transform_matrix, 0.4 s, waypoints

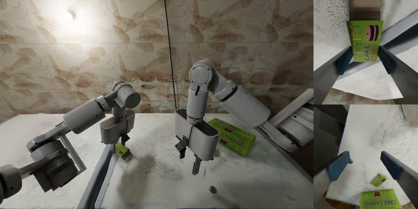R 392 -111 103, 0 0 -100, 89 46 0, 65. L 544 189 35, 11 17 -98, -81 58 1, 51. Base. Camera 50 1 504, 90 0 -44, 0 -100 -1
right matrix: -0.456 0.890 -0.003 0.392 0.890 0.456 0.001 -0.111 0.002 -0.002 -1.000 0.103; gripper: 0.065
left matrix: -0.574 -0.812 0.106 0.544 -0.794 0.583 0.170 0.189 -0.200 0.014 -0.980 0.035; gripper: 0.051
base: 0.000 0.000 0.000

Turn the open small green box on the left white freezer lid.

right matrix: -0.457 0.890 -0.003 0.392 0.890 0.457 0.002 -0.111 0.003 -0.002 -1.000 0.103; gripper: 0.064
left matrix: -0.410 -0.909 0.072 0.526 -0.885 0.416 0.209 0.177 -0.220 0.022 -0.975 0.031; gripper: 0.048
